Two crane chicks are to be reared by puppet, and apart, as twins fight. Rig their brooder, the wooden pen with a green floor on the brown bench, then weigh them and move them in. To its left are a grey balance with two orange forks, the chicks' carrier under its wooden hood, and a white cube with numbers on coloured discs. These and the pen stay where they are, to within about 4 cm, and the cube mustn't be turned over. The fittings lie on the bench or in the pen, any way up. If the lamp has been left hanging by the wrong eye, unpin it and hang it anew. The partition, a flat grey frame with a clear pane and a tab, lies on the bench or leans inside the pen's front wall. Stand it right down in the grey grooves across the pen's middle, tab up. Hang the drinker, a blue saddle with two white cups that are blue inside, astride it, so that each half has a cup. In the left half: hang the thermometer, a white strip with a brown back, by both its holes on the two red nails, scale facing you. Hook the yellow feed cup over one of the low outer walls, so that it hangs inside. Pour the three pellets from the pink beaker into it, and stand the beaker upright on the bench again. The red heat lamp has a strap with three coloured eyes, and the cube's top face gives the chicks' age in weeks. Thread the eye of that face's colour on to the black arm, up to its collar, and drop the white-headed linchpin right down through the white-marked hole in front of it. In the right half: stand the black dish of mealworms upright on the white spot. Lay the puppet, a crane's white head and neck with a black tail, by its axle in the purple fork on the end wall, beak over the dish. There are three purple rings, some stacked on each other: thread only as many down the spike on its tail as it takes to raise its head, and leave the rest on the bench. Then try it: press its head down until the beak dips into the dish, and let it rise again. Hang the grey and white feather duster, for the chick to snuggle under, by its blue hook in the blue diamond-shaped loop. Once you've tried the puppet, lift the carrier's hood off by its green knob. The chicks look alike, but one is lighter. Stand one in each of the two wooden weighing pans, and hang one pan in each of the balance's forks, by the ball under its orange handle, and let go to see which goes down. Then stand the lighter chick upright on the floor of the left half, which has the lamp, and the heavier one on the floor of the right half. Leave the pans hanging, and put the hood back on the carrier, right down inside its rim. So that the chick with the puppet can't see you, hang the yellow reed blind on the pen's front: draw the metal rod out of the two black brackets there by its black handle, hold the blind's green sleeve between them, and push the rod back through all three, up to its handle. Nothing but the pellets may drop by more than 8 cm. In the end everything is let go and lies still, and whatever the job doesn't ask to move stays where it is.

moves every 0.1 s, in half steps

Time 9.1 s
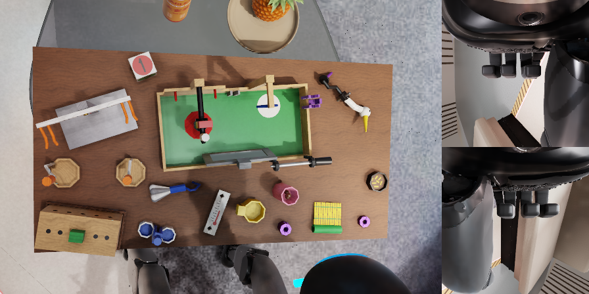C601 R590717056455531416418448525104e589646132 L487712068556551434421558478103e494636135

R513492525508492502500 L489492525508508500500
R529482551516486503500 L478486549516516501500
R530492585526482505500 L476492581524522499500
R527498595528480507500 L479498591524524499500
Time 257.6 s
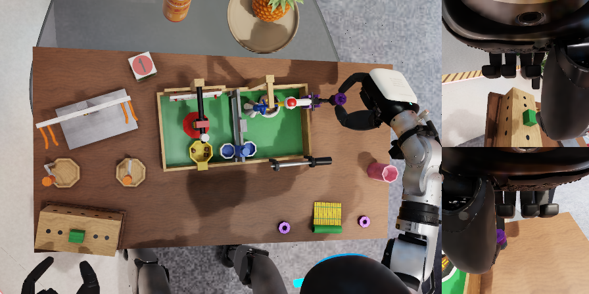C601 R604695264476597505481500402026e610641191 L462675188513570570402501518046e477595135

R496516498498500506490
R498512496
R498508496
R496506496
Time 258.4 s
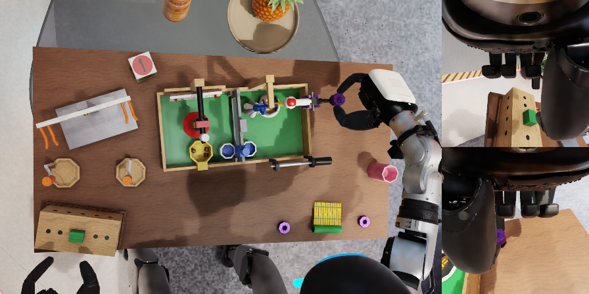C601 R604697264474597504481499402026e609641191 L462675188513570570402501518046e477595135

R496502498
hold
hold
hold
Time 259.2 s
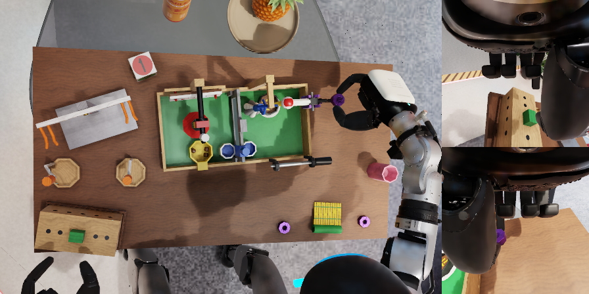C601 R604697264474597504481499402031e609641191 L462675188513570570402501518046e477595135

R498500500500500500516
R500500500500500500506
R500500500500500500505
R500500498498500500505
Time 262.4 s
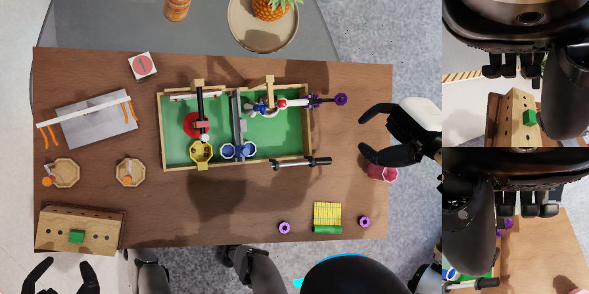C601 R606674243466594491494489401038e619635178 L462675188513570570402501518047e477595135

R483474433504480506500
R483492431504480504500
R481502431506480502500
R479512433506480500513
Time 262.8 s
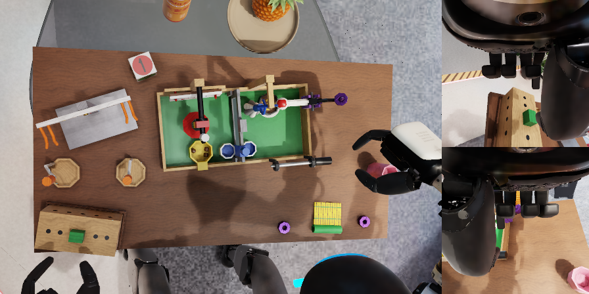C601 R603674230465593488507489401040e620638169 L462675188513570570402501518047e477595135

R477520435508480498513
R477528435506480498508
R477536435506482498507
R477542435504484496507
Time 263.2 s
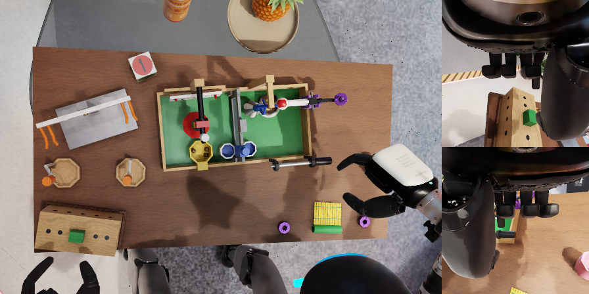C601 R598679218467594487518493402048e616642159 L462675188513570570402501518047e477595135

R475546437504484494506
R473548439506484494505
R471550437504484496505
R469550435504486496500
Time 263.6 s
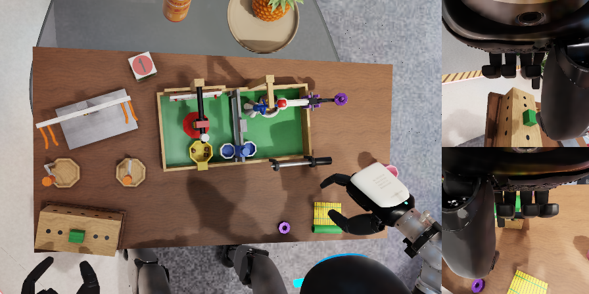C601 R593687208471595487527495404049e611645150 L462675188513570570402501518047e477595135

R467550436504486496500
R465552434504486496500
R463552434502486496500
R463548434500486498500
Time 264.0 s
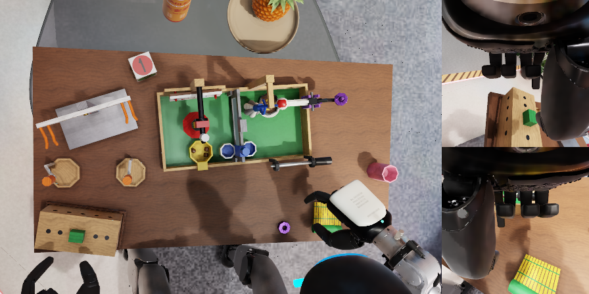C601 R588695199474596490533499406049e604647142 L462675188513570570402501518047e477595135

R463542440500488498500e468496462
R465536446500488500500
R470530451498492500500
R472526461496494502500
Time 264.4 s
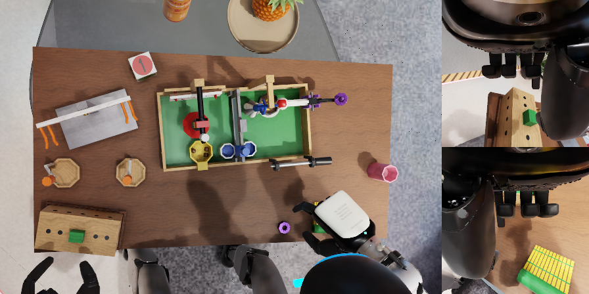C601 R584700194477597492537501407049e599648139 L462675188513570570402501518047e477595135

R478526467494496502500
R481524473494496504500
R479524473494498504500
R479522473494498504500
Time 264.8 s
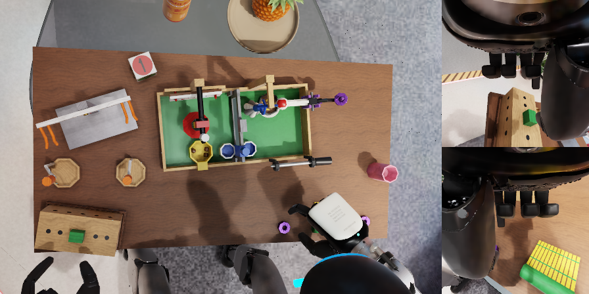C601 R583703192478597492539501408049e597649138 L462675188513570570402501518047e477595135

R479520473494498504500
R481520473494498504500
R481516475494500506500
R483512477494500506500
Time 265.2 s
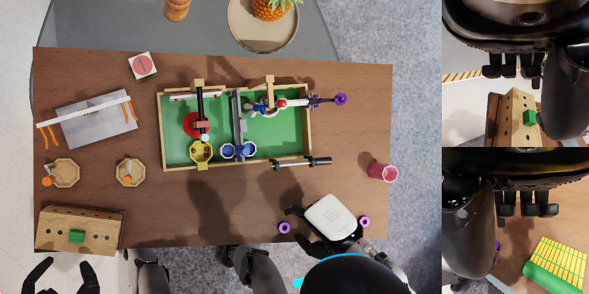C601 R582706191478597491540501408049e596650138 L462675188513570570402501518047e477595135

R485506479494500506500
R487504481494500504500
R487504481494500504500
R487504481494500504500
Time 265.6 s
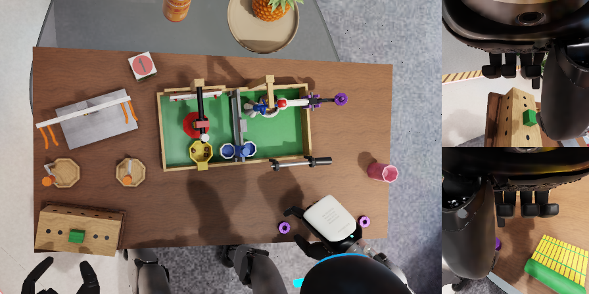C601 R581706190477597491539500408049e595650138 L462675188513570570402501518047e477595135

R487502487
R490500491
R494500494
R496498498
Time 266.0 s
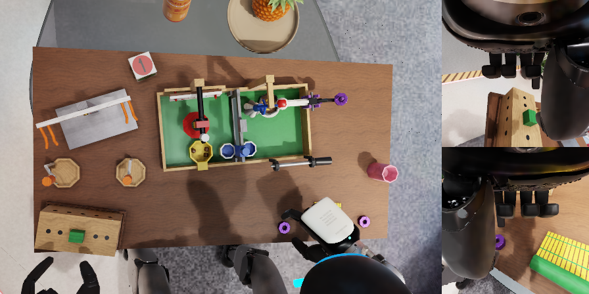C601 R580707189476596489540499408049e595649137 L462675188513570570402501518047e477595135

hold
hold
hold
hold
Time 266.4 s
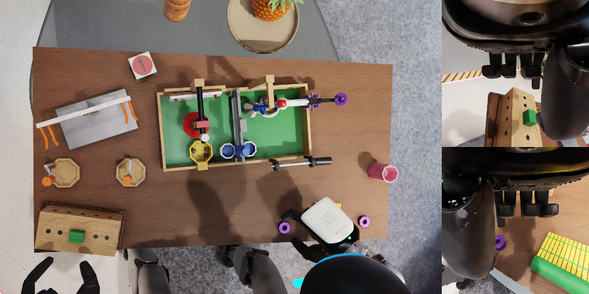C601 R580706189476596489540499408049e595649137 L462675188513570570402501518047e477595135

hold
R498510498
R496516498
R498520496
R500520494
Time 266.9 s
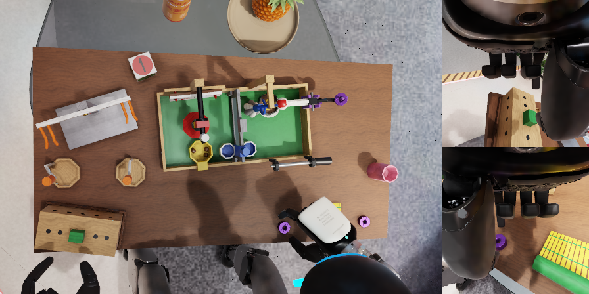C601 R579708189475596489540500408049e594650138 L462675188513570570402501518047e477595135

R500518496
R498520496
R500516496
R502510496
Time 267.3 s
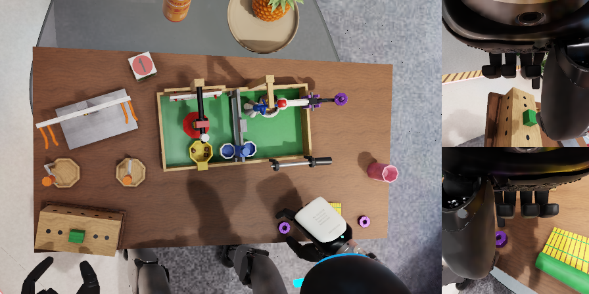C601 R578711188475596489540500408049e593651138 L462675188513570570402501518047e477595135

R504506498
R504506500500500500476
R504508500500500500476
R504510500500500500479
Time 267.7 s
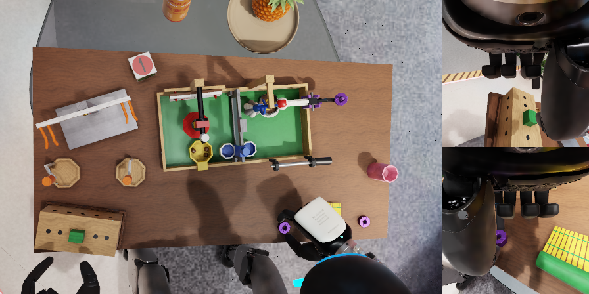C601 R578711188475596489540500408029e593651138 L462675188513570570402501518047e477595135

R504508500500500498490
R504506498500500498480
R504506498498500498481
R504506498498500498481
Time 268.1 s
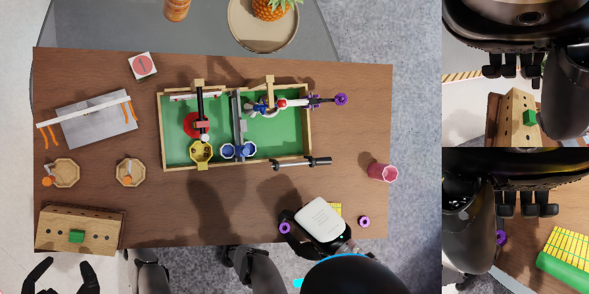C601 R578711188475596490540501408026e593651138 L462675188513570570402501518047e477595135

R504506498
R504506498
R504506498
R504506498
R504506496
R504506496
R506506496
R504506496
R504506496
R504506498
R504506496
R504506496
R504506496
R504506496
R504506496
R504482498
R504458498
R509434528500506496490
R511420566504510498490
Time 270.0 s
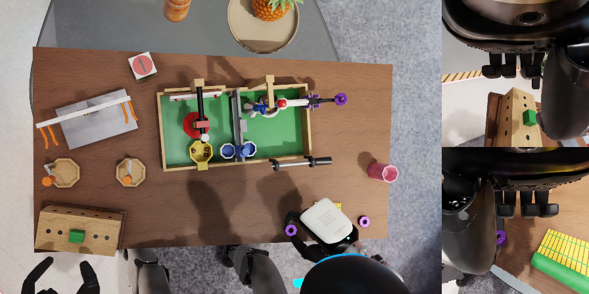C601 R581705190478597487538496407025e595650138 L462675188513570570402501518047e477595135

R519418589504514494490
R521418595502518494490
R519416601504520494490
R521418599504520492490
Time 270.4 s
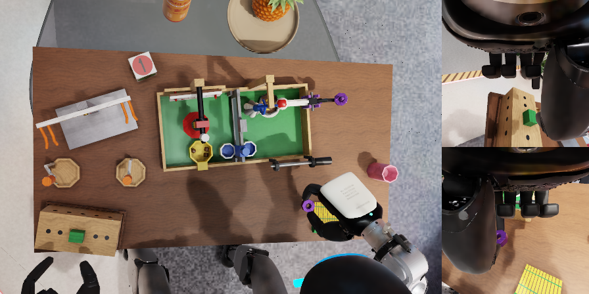C601 R585692207483598491527496404025e601652147 L462675188513570570402501518047e477595135

R521422597503522490490
R523426597505522490490
R524440585505522490490e542482576
R526454573503520490490e543472562
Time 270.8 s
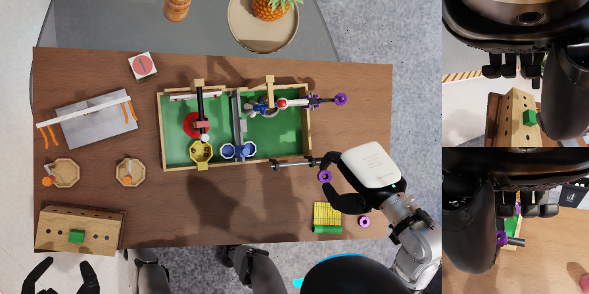C601 R589680224488599496516498401025e607652163 L462675188513570570402501518047e477595135

R521460569504520492490
R515470553506514496490
R523478555506516492490
R527478567507518490490e518474545
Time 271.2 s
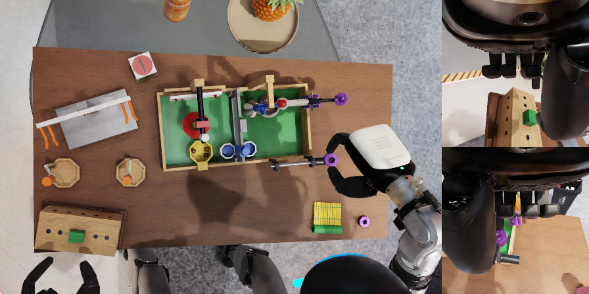C601 R590675233490599498509499400025e610649171 L462675188513570570402501518047e477595135

R530470583509522488490e519466557
R525480559508518492490
R525490563508518492490
R532492574511520489490
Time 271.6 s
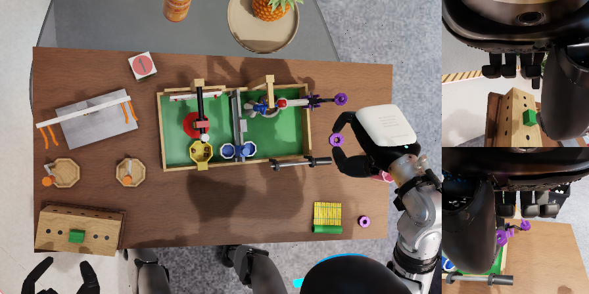C601 R591674244493600500501500400025e612646179 L462675188513570570402501518047e477595135

R536492588511522487490
R533494562509518490490
R529502553508516492490
R527502551510514492490
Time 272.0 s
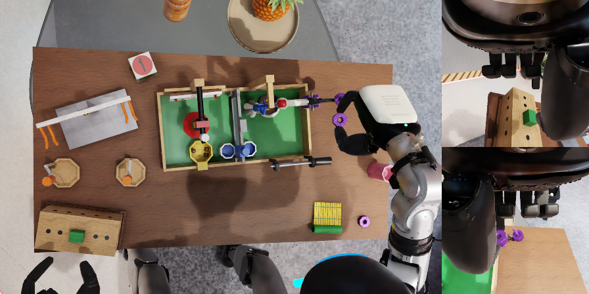C601 R594676253497600502493502400025e610645185 L462675188513570570402501518047e477595135

R527498555510514492490
R526496547510512492490
R524494541510510494490
R522492537510508494490
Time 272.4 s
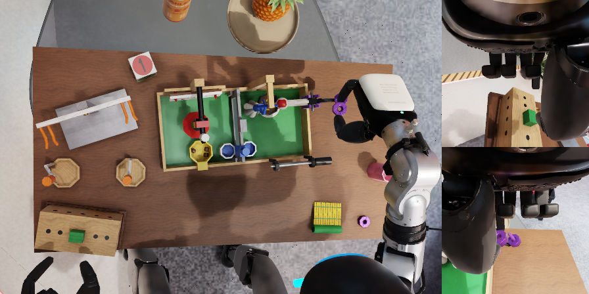C601 R596679258499600503488503401025e607645188 L462675188513570570402501518047e477595135

R520488533510508494490
R520486531510508494490
R520484531510508494490
R520484533510506496490
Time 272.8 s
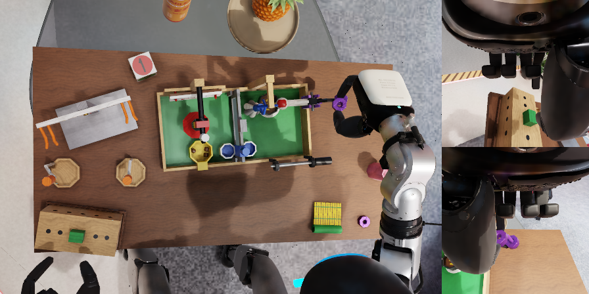C601 R597681260501600503486503401025e606645190 L462675188513570570402501518047e477595135

R518484531510506496490
R515480527510504496490
R513476523510504496490
R513472521510502496490
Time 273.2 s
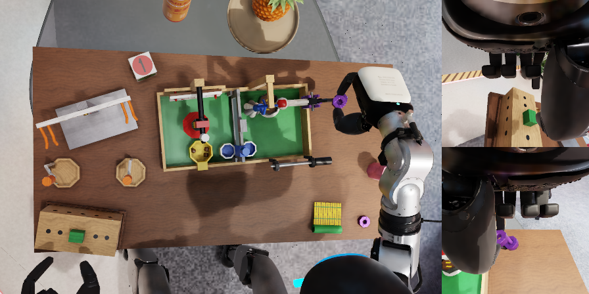C601 R597683262501600502485502401025e606645191 L462675188513570570402501518047e477595135

R513472519510502496490
R513472519510502496490
R513472519510504496490
R513478515508504496490
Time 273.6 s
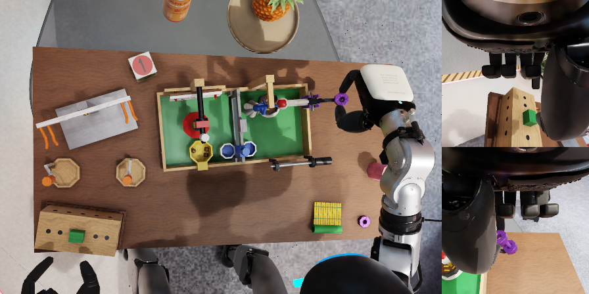C601 R598681263502600505484505401025e606645191 L462675188513570570402501518047e477595135

R508484510506502498490
R504490506
R502492504
R500496502
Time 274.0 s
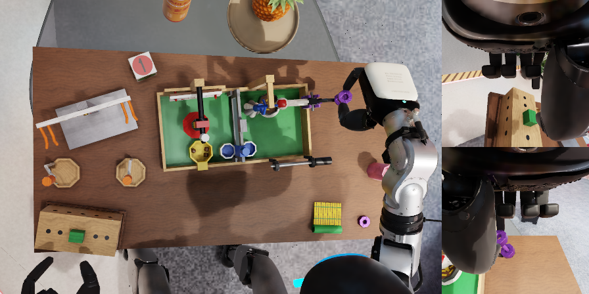C601 R599680264503600506484507402025e606645191 L462675188513570570402501518047e477595135

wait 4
R500502498
R500504494
R500504494
R500502496
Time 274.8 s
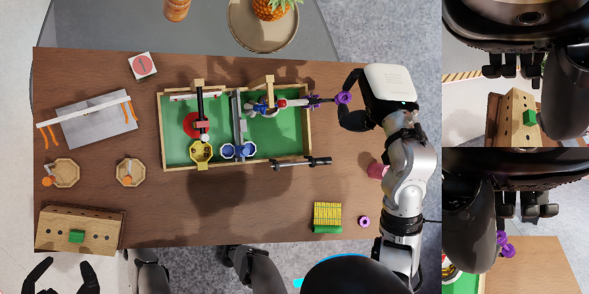C601 R598679264503600507484507402025e606645191 L462675188513570570402501518047e477595135

hold
R502504498
R502504498
R502504498
R502504498
R502504498
R502504498
hold
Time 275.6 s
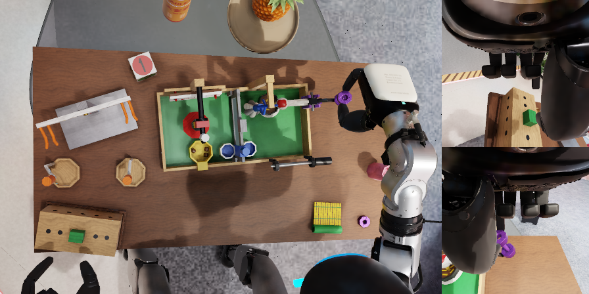C601 R598679264503600507484507402025e606645191 L462675188513570570402501518047e477595135

hold
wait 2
R502506500
R504512500
R506516502
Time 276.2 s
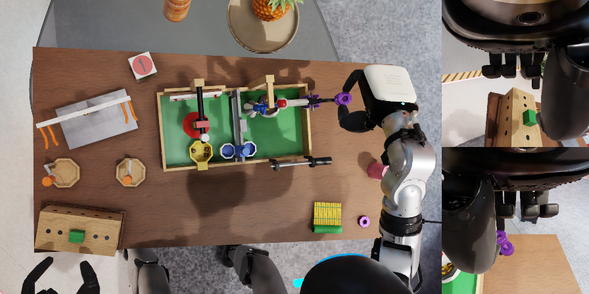C601 R599681263503600506484507402025e606645190 L462675188513570570402501518047e477595135

R504516502
R504516502500500506490
R504516502500500508490
R500514502501498510490
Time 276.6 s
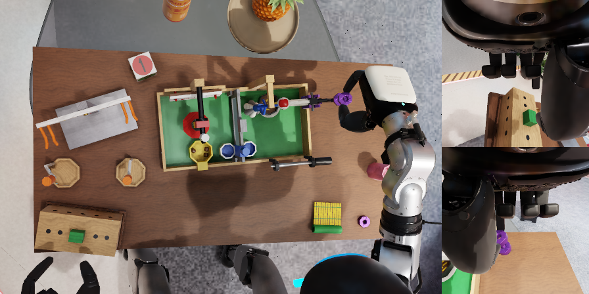C601 R601684263502600506483506402025e606645189 L462675188513570570402501518047e477595135

R502512502501498510490
R504512502501498512490
R504512502501500512490
R502508502501500510490
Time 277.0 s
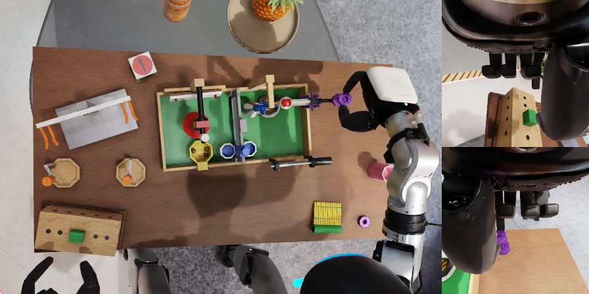C601 R602687263496600506482505402025e607645189 L462675188513570570402501518047e477595135

R498502502500500506490
R496500500
R496498502
R494496502
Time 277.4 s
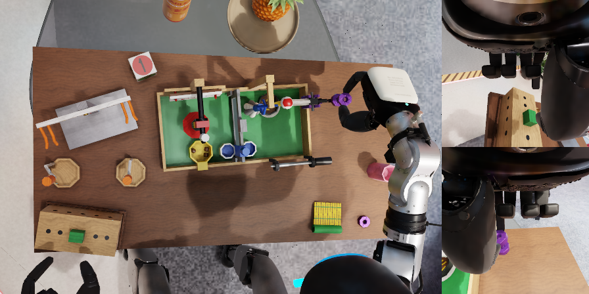C601 R603687263495600506482505402025e607645189 L462675188513570570402501518047e477595135

R494498502
R496496502
R496496502
R498496502
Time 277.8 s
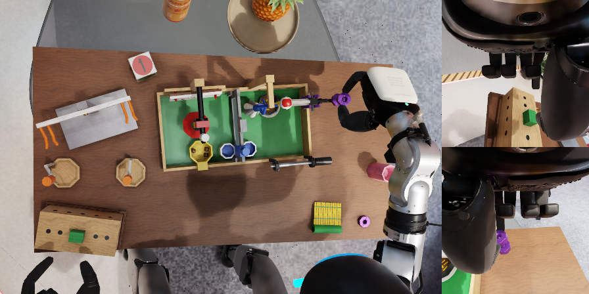C601 R602687263494600506482505402025e607645189 L462675188513570570402501518047e477595135

hold
hold
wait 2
R502508500500498506490
R504514500499498512490
